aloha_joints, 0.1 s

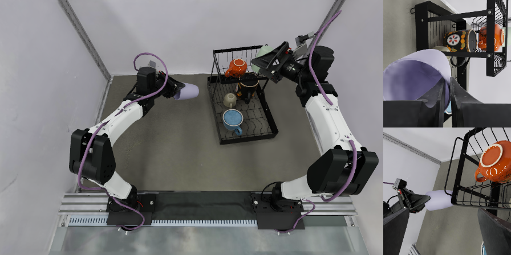R joints -5 85 79 -4 -43 45, 438 -213 353, 78 61 -15, 28 -55 -79, 84. L joints -17 94 71 1 14 -59, 453 90 239, 78 -51 -37, 5 -53 85, 4. Camera -111 21 859, 49 3 -87, 0 -100 -3
[-0.305, 1.640, 1.241, 0.021, 0.252, -1.029, 0.05, -0.092, 1.489, 1.371, -0.074, -0.744, 0.780, 0.99]

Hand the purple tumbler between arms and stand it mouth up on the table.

[-0.248, 1.710, 1.350, -0.160, 0.184, -0.848, 0.00, -0.135, 1.583, 1.555, -0.230, -0.640, 0.584, 0.99]
